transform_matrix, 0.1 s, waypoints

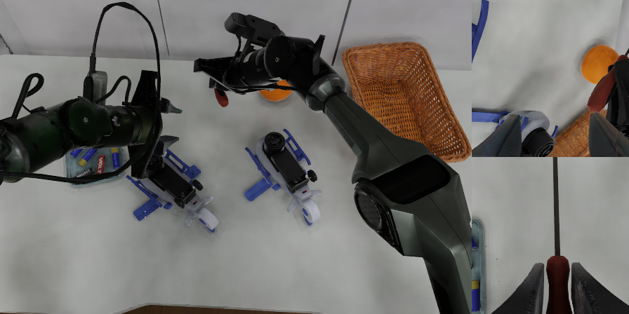R 519 73 137, 33 57 -75, 22 -82 -53, 14. L 386 136 185, 54 -39 -75, 79 -7 61, 41. Camera 16 0 761, 48 4 -88, 7 -100 0
right matrix: 0.919 0.219 0.328 0.519 -0.008 -0.821 0.570 0.073 0.394 -0.527 -0.753 0.137; gripper: 0.014
left matrix: 0.290 0.792 0.537 0.386 0.918 -0.071 -0.391 0.136 -0.271 0.606 -0.748 0.185; gripper: 0.041

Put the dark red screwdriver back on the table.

right matrix: 0.698 0.653 0.295 0.517 0.426 -0.709 0.562 0.093 0.576 -0.267 -0.773 0.097; gripper: 0.000
left matrix: 0.599 0.770 0.217 0.333 0.794 -0.537 -0.284 0.172 -0.102 0.343 -0.934 0.185; gripper: 0.042
